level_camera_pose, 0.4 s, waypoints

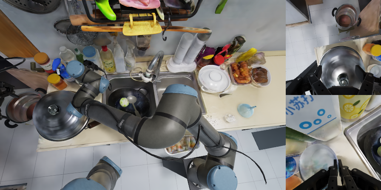R -291 804 426, -7 95 31, 90 20 -38, 7. L -502 562 163, -9 100 0, 6 0 100, 87. Camera 863, 7 92 39, 100 -8 0
R427701356493595531590520462007 L374640291491600500506500600087

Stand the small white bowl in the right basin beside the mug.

R429693355493595531590519462000 L374640291491600500506500600088
